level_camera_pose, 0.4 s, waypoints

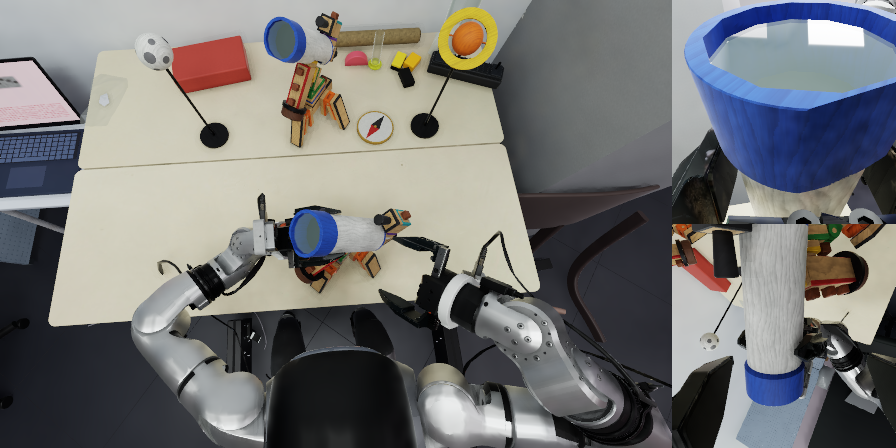R 79 410 50, -63 63 46, -22 42 -88, 75. L 0 431 104, 90 -44 1, 9 16 -98, 60. Camera 703, 0 96 27, 100 0 0
R520603262437563546478542412075 L500608276590456501509516402060

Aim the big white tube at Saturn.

L500608274588456519532524409047
